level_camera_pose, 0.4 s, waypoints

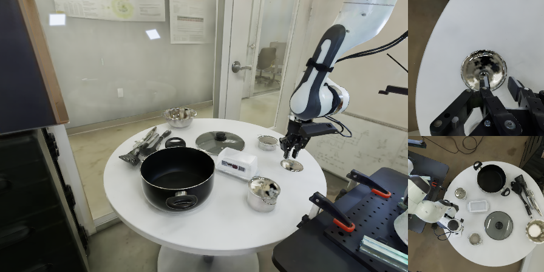R 367 451 734, -1 100 2, -95 0 -30, 35. Camera 502, 1 45 89, 100 -3 0
R592613433499600502405500470035

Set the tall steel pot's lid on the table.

R571600405500600499403500523035
